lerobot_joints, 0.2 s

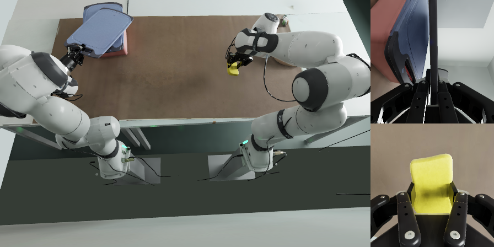R joints 8 -16 1 -149 21 136 -2, 416 -293 93, 2 26 -97, -4 -97 -26, 51. L joints 8 -7 25 -153 -109 111 59, 516 536 173, 89 -44 -10, 9 -4 100, 8. Camera -289 23 1041, 36 -2 -93, -4 -100 1
{"right_j1.pos": 8.2, "right_j2.pos": -15.6, "right_j3.pos": 0.5, "right_j4.pos": -149.1, "right_j5.pos": 20.5, "right_j6.pos": 135.6, "right_j7.pos": -2.3, "right_grip.pos": 58, "left_j1.pos": 7.7, "left_j2.pos": -7.0, "left_j3.pos": 24.8, "left_j4.pos": -152.5, "left_j5.pos": -109.4, "left_j6.pos": 110.9, "left_j7.pos": 59.1, "left_grip.pos": 10}

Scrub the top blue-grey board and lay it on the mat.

{"right_j1.pos": 12.0, "right_j2.pos": -23.7, "right_j3.pos": 0.5, "right_j4.pos": -157.1, "right_j5.pos": 31.0, "right_j6.pos": 138.0, "right_j7.pos": 0.6, "right_grip.pos": 13, "left_j1.pos": 7.5, "left_j2.pos": -17.4, "left_j3.pos": 21.8, "left_j4.pos": -145.6, "left_j5.pos": -87.1, "left_j6.pos": 113.8, "left_j7.pos": 38.2, "left_grip.pos": 0}
